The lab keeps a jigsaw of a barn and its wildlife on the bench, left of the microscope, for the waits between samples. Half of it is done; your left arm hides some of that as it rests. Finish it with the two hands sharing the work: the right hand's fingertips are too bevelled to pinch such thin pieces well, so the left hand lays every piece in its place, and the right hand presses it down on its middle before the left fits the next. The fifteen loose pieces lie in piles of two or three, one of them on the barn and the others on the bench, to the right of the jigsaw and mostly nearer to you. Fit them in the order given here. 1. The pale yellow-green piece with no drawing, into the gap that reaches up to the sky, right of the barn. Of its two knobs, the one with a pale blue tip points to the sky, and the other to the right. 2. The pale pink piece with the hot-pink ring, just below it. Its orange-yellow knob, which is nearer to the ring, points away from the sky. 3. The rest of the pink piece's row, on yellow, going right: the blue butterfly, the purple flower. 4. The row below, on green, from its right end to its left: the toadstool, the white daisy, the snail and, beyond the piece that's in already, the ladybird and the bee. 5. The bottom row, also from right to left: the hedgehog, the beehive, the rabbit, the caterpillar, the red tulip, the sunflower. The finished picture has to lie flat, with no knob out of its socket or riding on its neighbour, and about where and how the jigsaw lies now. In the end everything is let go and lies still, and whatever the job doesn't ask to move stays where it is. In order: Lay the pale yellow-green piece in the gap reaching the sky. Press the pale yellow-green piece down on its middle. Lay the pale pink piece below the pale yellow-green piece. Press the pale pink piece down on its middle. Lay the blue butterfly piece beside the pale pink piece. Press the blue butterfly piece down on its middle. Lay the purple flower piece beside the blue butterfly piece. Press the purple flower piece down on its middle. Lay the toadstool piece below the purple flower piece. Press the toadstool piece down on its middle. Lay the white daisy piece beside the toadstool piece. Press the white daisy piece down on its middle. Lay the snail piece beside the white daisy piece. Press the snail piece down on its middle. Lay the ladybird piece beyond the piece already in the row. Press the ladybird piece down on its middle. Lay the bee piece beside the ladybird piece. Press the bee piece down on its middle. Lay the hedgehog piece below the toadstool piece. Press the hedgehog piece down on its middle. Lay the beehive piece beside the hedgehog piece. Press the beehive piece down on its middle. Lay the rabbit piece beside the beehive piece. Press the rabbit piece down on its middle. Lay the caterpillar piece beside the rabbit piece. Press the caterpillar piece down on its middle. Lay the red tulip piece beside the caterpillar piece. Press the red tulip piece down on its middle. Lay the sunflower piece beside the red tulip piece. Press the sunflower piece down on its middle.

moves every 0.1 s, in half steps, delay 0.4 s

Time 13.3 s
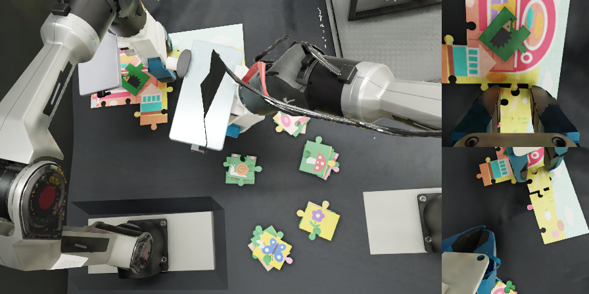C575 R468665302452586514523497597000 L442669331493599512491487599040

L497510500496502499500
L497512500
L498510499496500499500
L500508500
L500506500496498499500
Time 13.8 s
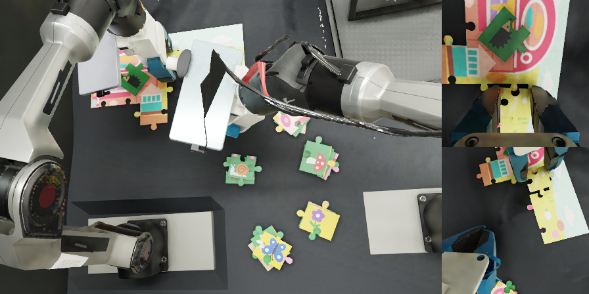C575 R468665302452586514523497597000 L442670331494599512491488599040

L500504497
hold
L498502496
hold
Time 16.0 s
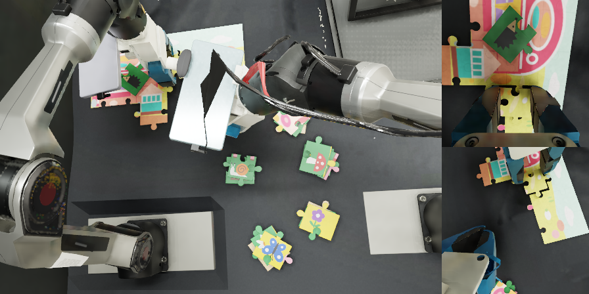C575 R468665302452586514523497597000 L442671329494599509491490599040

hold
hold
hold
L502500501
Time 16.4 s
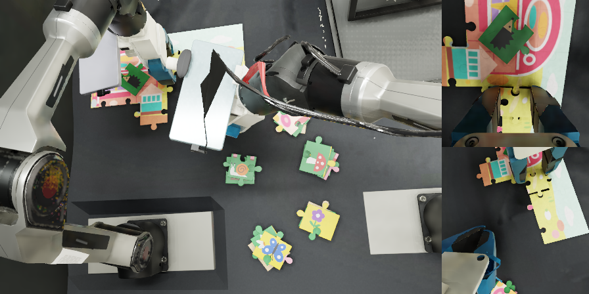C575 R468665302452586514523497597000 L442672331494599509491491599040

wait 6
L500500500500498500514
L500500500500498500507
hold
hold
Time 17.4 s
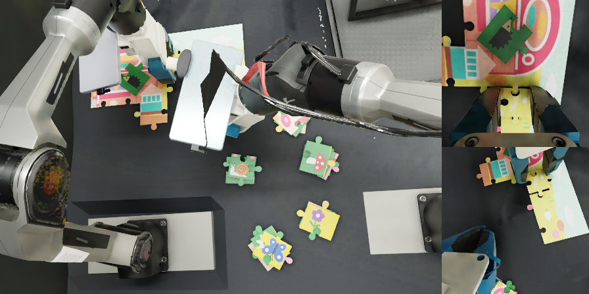C575 R468665302452586514523497597000 L442672331494599508491491599040

hold
hold
hold
L500498500
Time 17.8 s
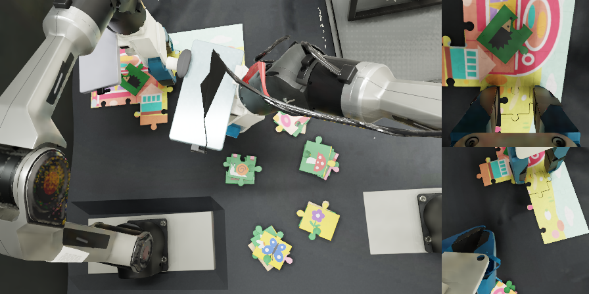C575 R468665302452586514523497597000 L442672331494599508491491599048

L499494502
L499486504503500500500
L499478504507500498500
L491468508511496496500
L481456513515492494500
L450454516516480493500
L422454518518470491500
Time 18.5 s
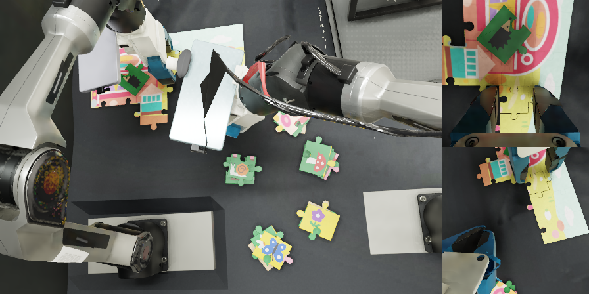C575 R468665302452586514523497597000 L442671331494599509491491599048

L396460515516460490500
L385466510515456489500
L378474505513454490500
L377478501513452490500
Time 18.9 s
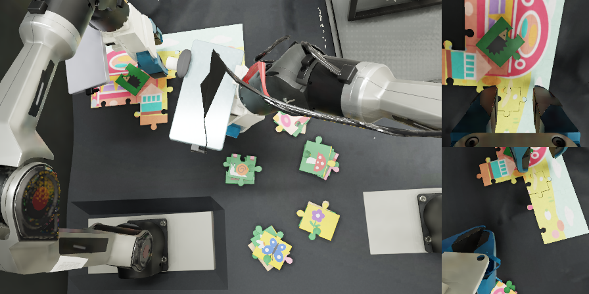C575 R468665302452586514523497597000 L437665333496599515483485597048

L389480499514458493500
L400482498514462493500
L426484498512472495500
L448486500511480496500
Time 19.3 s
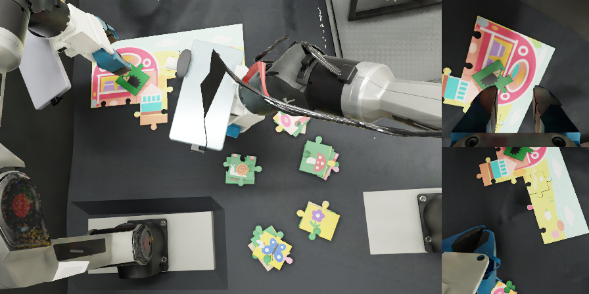C575 R468665302452586514523497597000 L418661334497598519457481588048

L472486505508490499500
L486488507507496501500
L495490509506500502500
L497490510506500502500
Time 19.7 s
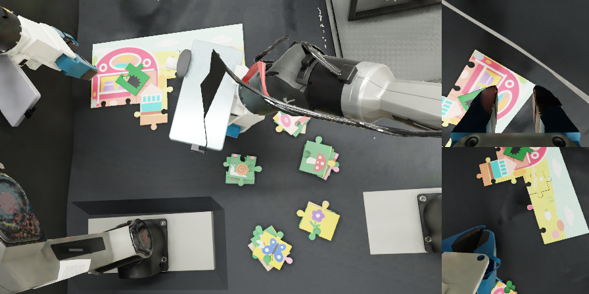C575 R468665302452586514523497597000 L402660332497597522438481576048

L497490510506500502500
L495490509506500502500
L496492507
L499494504
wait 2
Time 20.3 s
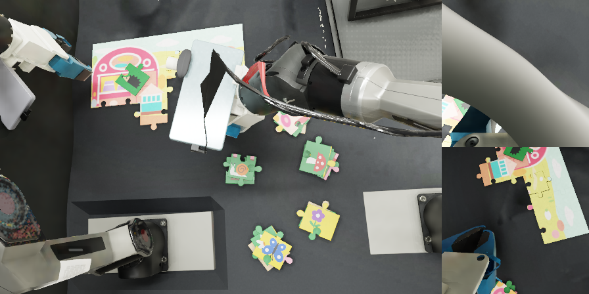C575 R468665302452586514523497597000 L400659332496597524436480574048

hold
hold
R483494512498502499500
R468486523498504499500
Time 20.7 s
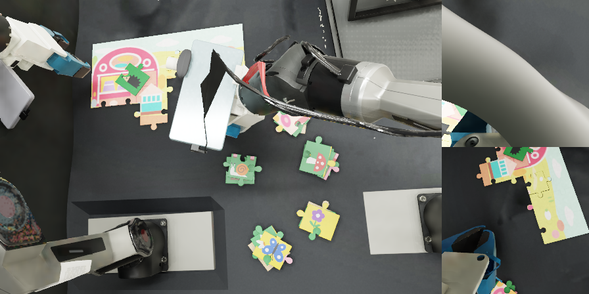C575 R468665302452586514523497597000 L400658332496597525436478574048

R447480545496510499500
R437484560494514495500
R430488577492520491500
R429492592492524491500
R437506601492530488500
R444520607492534485500
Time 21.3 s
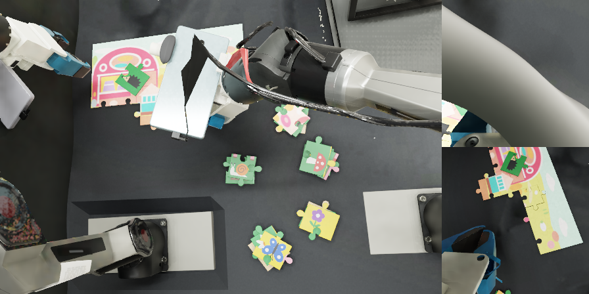C575 R461660306450585515526498596000 L400658332496597526436478574048

R466546594491532482500
R483566580490530481500
R502570548491520482500
R509566526493512484500
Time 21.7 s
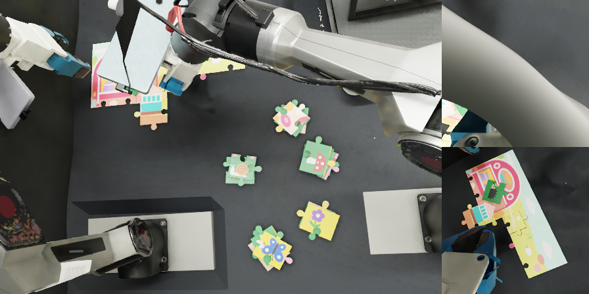C575 R447657321454587518539501592000 L400658332496597525436478574048

R515556510495506488500
R513550503496502489500
R514546502498500490500
R514544502498500490500
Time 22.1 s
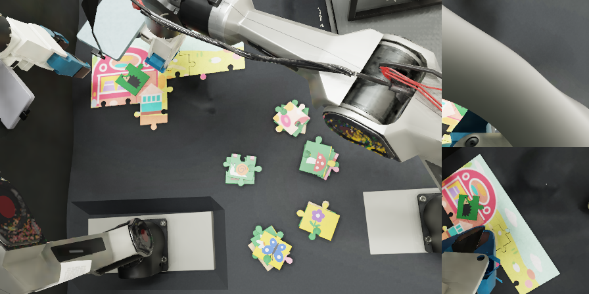C575 R442664332464591520552502585000 L400658332496597525436478574048

R516542500496500492500
R517542498496500492500
R516540500496502492500
R516540500496502492500
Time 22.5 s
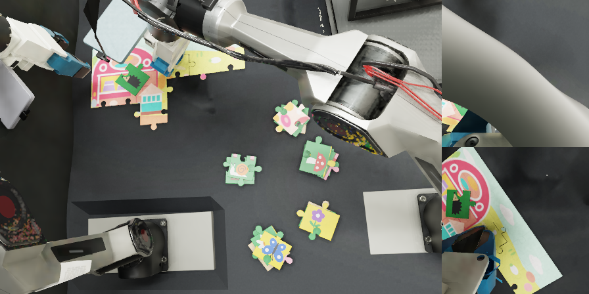C575 R443670333468593519553502585000 L400658332496597525436478574048

R513532500498502493500
R513528500
R513528500
R513528500
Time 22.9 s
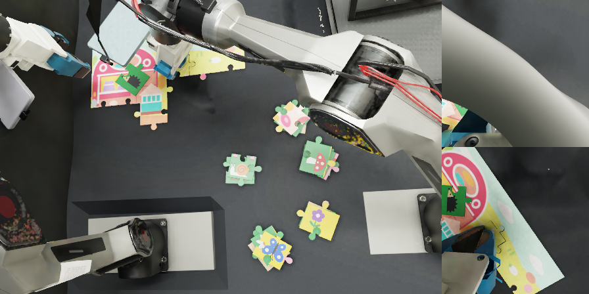C575 R444673332470594517553501585000 L400658332496597525436478574048

R513528500
R513528500
R513528500
R512526502
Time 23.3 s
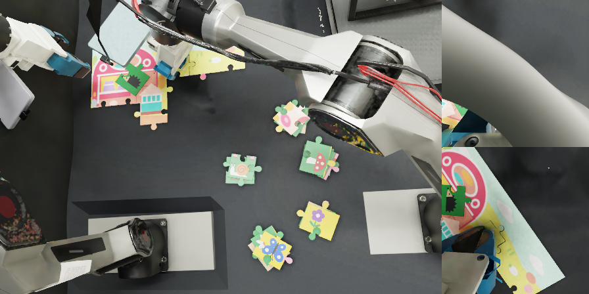C575 R444673332470594517554502584000 L400658332496597525436478574048

R510524501
R510522501
R510522501
R510524501
R510524501
R510522501
R510522501
R510522501
R510522501
R510524501
R507508504500500497500
R505492504502500501500
R503482505503500503500
R501472506505500504500
R498448509506500508500
R492424509508500512500
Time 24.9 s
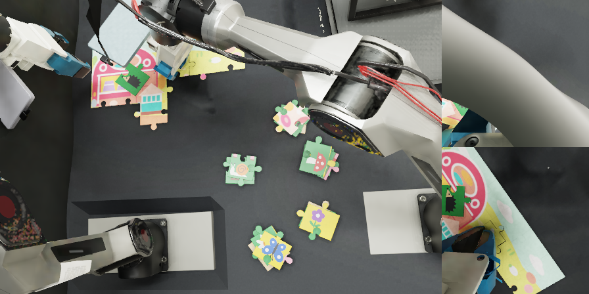C575 R444673332470594518554501584000 L400658332496597525436478574048

R491426508508500512500
R489436507507500511500
R492452506504500508500
R493464505503498505500
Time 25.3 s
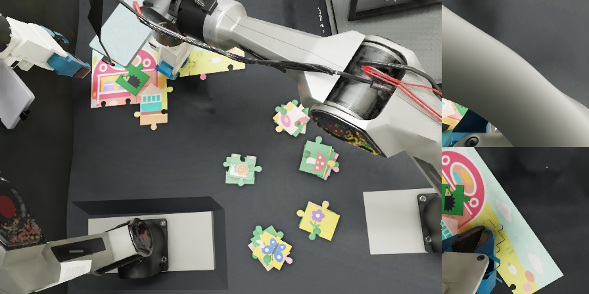C575 R445672332470593519554501584000 L400658332496597525436478574048

R492464504503500505500
R492464504502500507500
R492468504502500507500
R493474502503500505500
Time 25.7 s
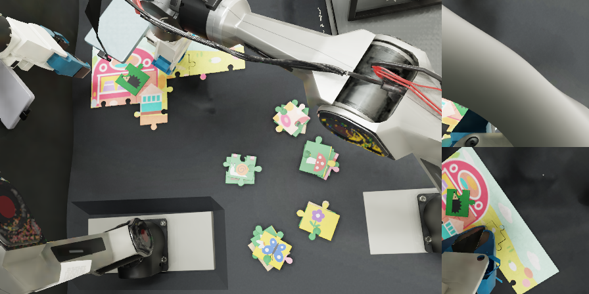C575 R444668333468592520554500584000 L400658332496597525436478574048

R496484502
R497494500
R497500497
hold
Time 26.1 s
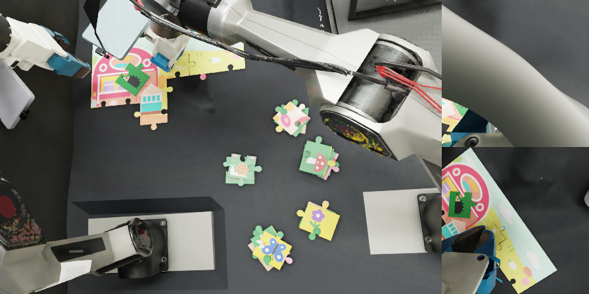C575 R444665334466592521554500584000 L400658332496597525436478574048

hold
R502496476503496497500 L500500500500500500507
R507492451507494495500 L500500500500500500507
R521488413512488492500 L518494507502514504500
R531486385516484490500 L534486513504530508500
R549488369522480490500 L569484521504556514500
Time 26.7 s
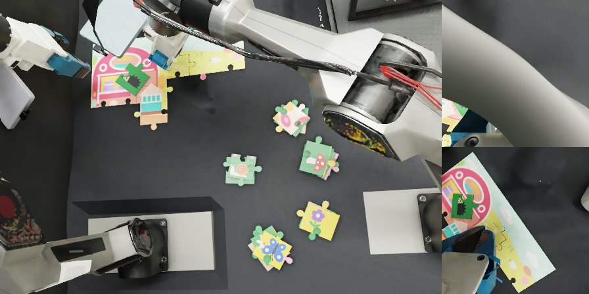C575 R444663334465591522554500584000 L400658332496597525436478574049

R562488364525476492500 L590486526503576518500
R575492367526472493500 L607492524503588521500
R584498372527468496500 L610496521502592523500
R594508381527464499500 L611498514502594523500
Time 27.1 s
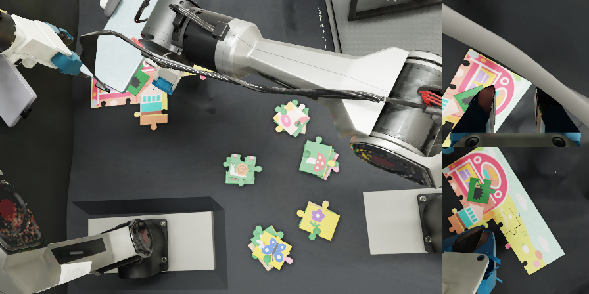C575 R448660319468591525548492588000 L404657333496596527444476579054

R603516386524460502500 L612500510504594524500
R608528395523456504500 L611504504504592524500
R613536402519452505500 L609506500504592524500
R603544420516454506500 L609510492502592525500
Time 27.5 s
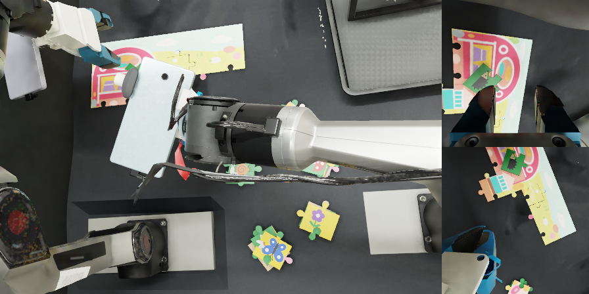C575 R461658296466588532532478592000 L421655337500596529489471595054

R595546433512456505500 L605514486502594525500
R570540454507466504500 L605514481502594525500
R551534467506474502500 L603512479505594525500
R525520482504486501500 L603512474506592524500
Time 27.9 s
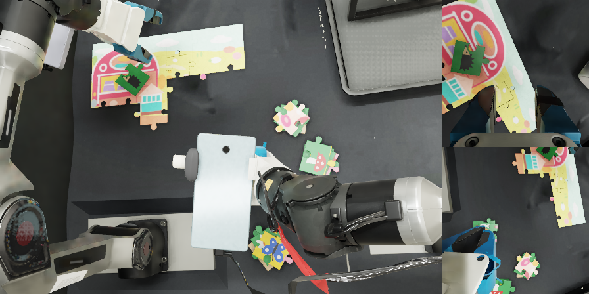C575 R479661278456583533509468594000 L441655337505595530542471586054

R512512492503492500500 L600510471506592524500
R504508498 L599512465506592524500
R506508499 L597514461509594523500
R506508499 L594516453509594523500
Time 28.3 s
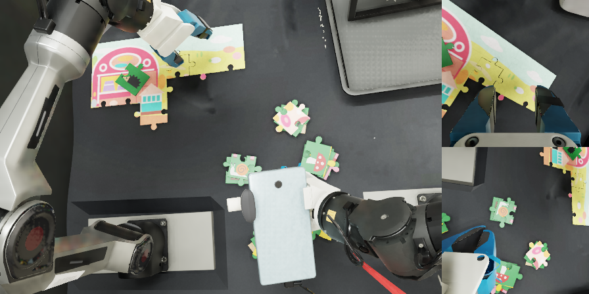C575 R491666271448581528493464593000 L459657332509596527583477552054

R506508502 L592516449509594523500
R504506501 L589520444509594523500
R503506500 L587522440508594522500
R502504501 L572522448505580519500
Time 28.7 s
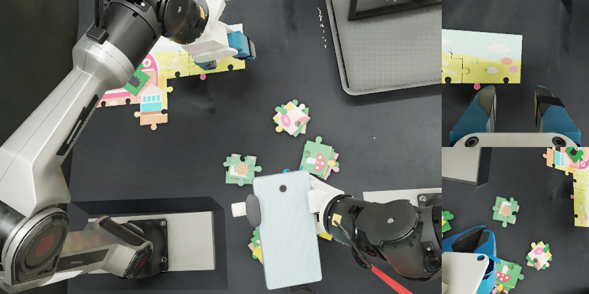C575 R491667270447580527492464593000 L476658325513596525599486502054

L560522456504566517500
L541528466497542513500
L527534473493524512500
L515532482490514512500
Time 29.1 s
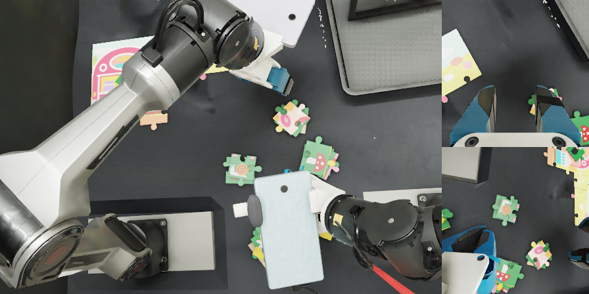C575 R491667270447581527491463593000 L491661315515597521587497451054

L510530482488508511500
L506524484491506508500
L503518484492506506500
L501514490493504505500
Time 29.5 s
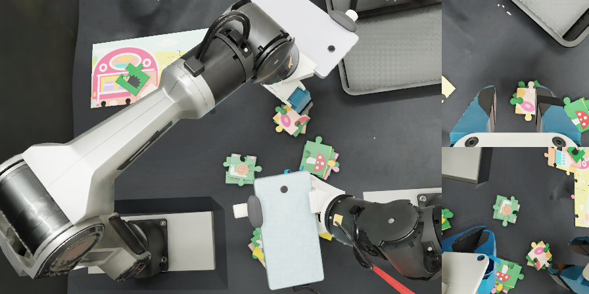C575 R491667270447581527491463593000 L499665310513598517573502432054

L499510492495504506500
L497508495496502505500
L495506496
L494504498
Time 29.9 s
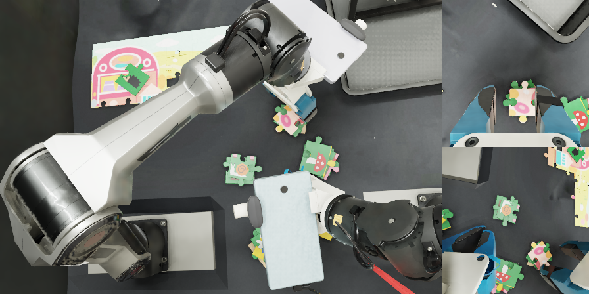C575 R491667270447581527491463593000 L501669308511599513571501430054

L494504498
L494504498
L495504496
L497504497
hold
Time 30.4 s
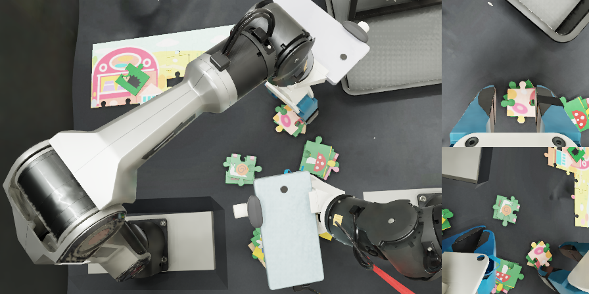C575 R491667270447581527491463593000 L501669307511599512571501429054

hold
hold
hold
L500500500499502502500
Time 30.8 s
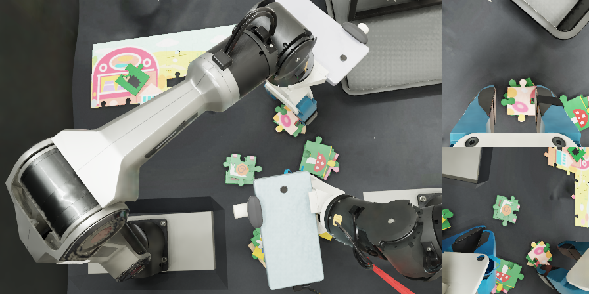C575 R491667270447581527491463592000 L501670307509599511570501429054

L500500497
L502504494495502503500
L505508488495504503500
L507512488495504503500
L507512488495504503500
L506510490495502503500
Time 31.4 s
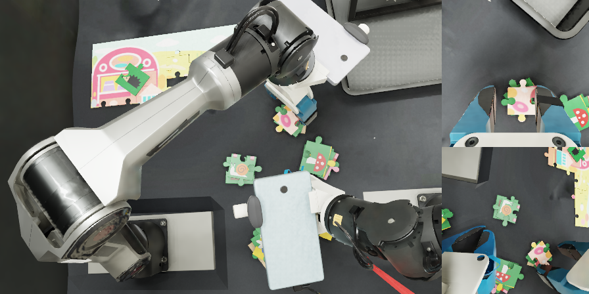C575 R491667270447581527491463592000 L501670307509599510570502428054

L505508491
L504504493
L502504494497502500500
L501502496
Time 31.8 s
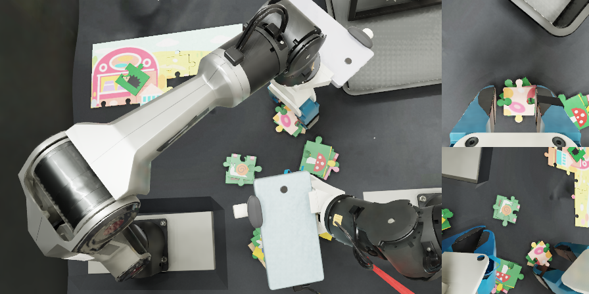C575 R491667270447581527491463592000 L501671306507599508568501427054

L503502497
hold
hold
L500500500500500500484
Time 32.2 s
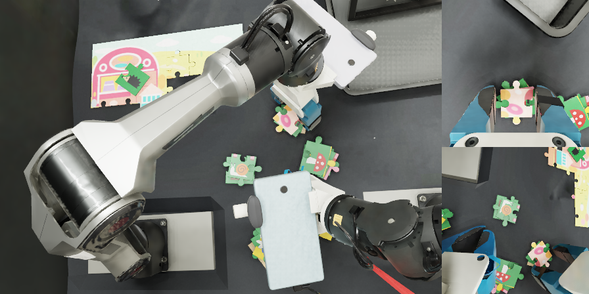C575 R491667270447581527491463592000 L502672305507600507568500427054

L500500500500500500484
L500500500500500500490
hold
hold
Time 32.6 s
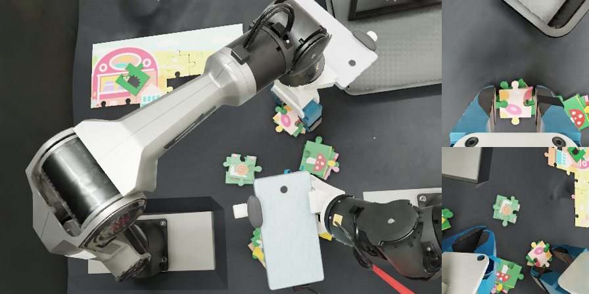C575 R491667270447581527491463592000 L502672305507600506568500426050

hold
L500498500500500500506
L500496500
L502484501503500497500
L505474504505500494500
L501458511509498489500
L495444519512494486500
L478448526512490489500
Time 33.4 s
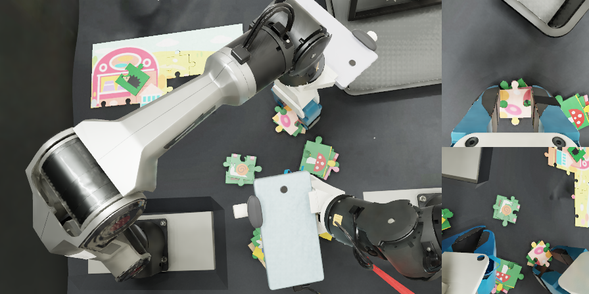C575 R491667270447581527491463592000 L502672305507600506568500426041

L462460533509486492500
L459476534505486497500
L462486530504488498500
L473492519503492500500
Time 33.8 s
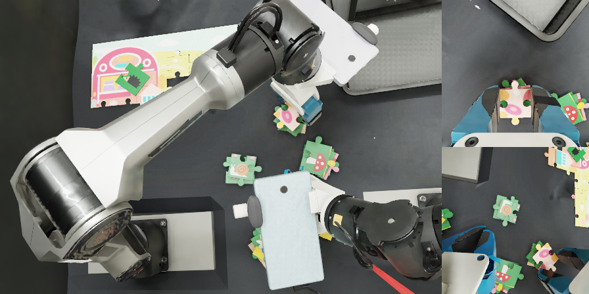C575 R491667270447581527491463592000 L503666306511599510568500427041

L481494510
L488496505
L489496504
L491496505
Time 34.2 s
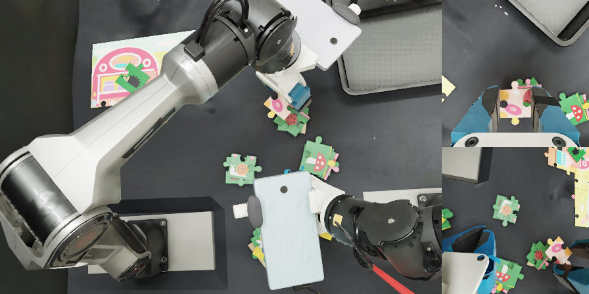C575 R491667270447581527491463592000 L498662310513598513573499431041

L491496505
L492498504
L495500503
L497500503
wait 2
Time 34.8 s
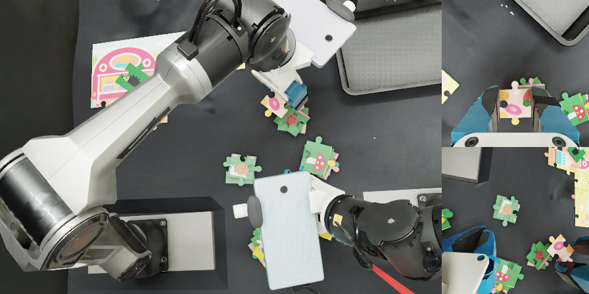C575 R491667270447581527491463592000 L497662310513598513573499432041

hold
R492492494493502502500 L480492515503490497500
R483484486486504504500 L459484528505480494500
R464482475473508501500 L415484546508460494500
R444480467465510502500 L385488560508444494500
R416478469458512504500 L362498559507434495500
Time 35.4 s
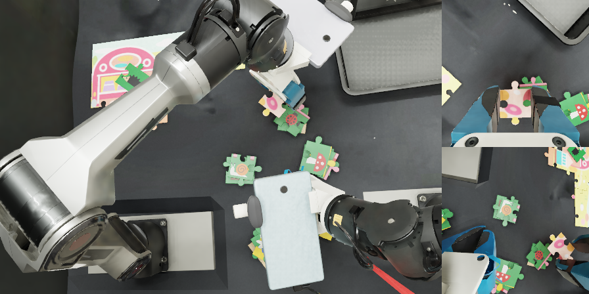C575 R491667270448581527491463593000 L496662311513598514574500432041

R396476475455512510500 L351504553505432497500
R371470505459516518500 L349510538504432498500
R356464529461518525500 L349516528503430497500
R366468552471520525500 L374522517500442497500
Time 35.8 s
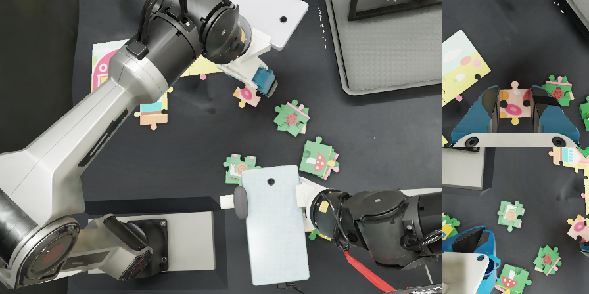C575 R487667267450585518495477597000 L481660317511597519587500450041

R379474563477520525500 L400526510496452499500
R415488555486516517500 L447530508490472499500
R444500545491512511500 L480532509487486500500
R468498526495508506500 L498532506486496498500
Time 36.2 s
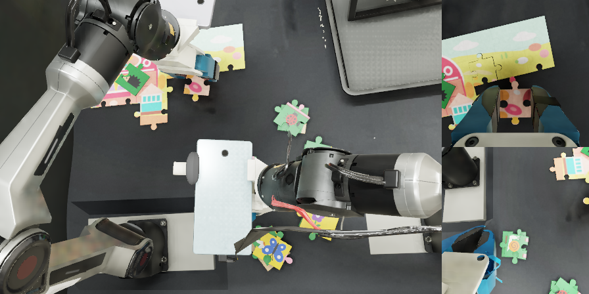C575 R468665267445584503505500600000 L456662322503597523599500487041

R482492516499504504500 L505528504486498498500
R485486508 L504520501488498498500
R486484507 L507516501491500498500
R488486508 L508512499494500498500
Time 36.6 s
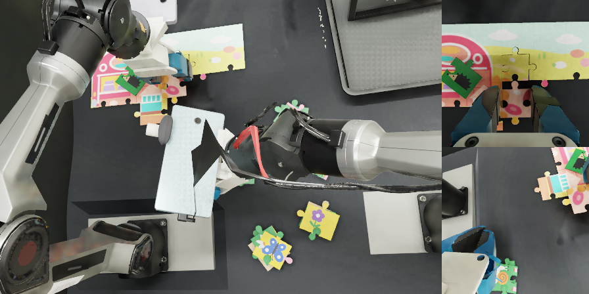C575 R456666275440580500513509599000 L445666323499598519600500504041

R489486507 L508508499494500498500
R491488505 L508506499
R495492503 L508504499
R496494502 L508504499
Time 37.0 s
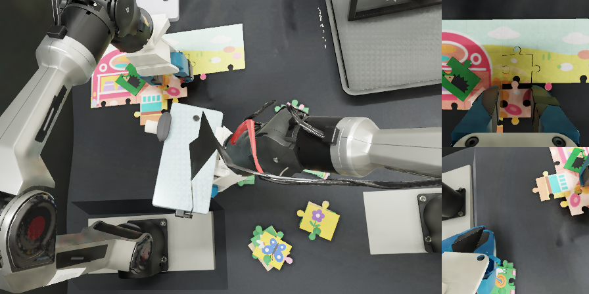C575 R455666275440580500513510599000 L445669323498599514600501505041

R499496502 L508502499
L507502498
L504502498
hold
